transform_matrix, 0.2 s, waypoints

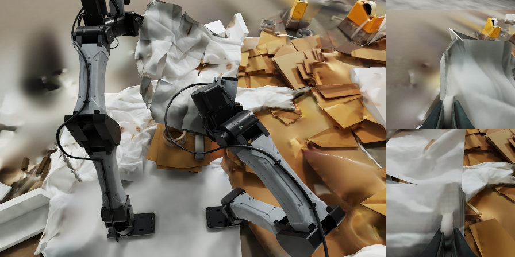R 243 -161 316, 81 -25 -54, -26 -96 6, 9. L 564 85 421, 80 -54 -28, -50 -84 19, 9. Camera -185 -38 838, 56 -4 -82, -9 -100 -1
right matrix: 0.532 -0.259 0.806 0.243 -0.094 -0.964 -0.248 -0.161 0.842 0.056 -0.537 0.316; gripper: 0.009
left matrix: 0.335 -0.504 0.796 0.564 0.010 -0.843 -0.537 0.085 0.942 0.188 -0.277 0.421; gripper: 0.009

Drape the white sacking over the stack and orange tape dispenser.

right matrix: 0.529 -0.271 0.804 0.242 -0.090 -0.960 -0.264 -0.171 0.844 0.067 -0.533 0.316; gripper: 0.000
left matrix: 0.340 -0.465 0.817 0.586 0.033 -0.863 -0.505 0.085 0.940 0.199 -0.278 0.411; gripper: 0.000
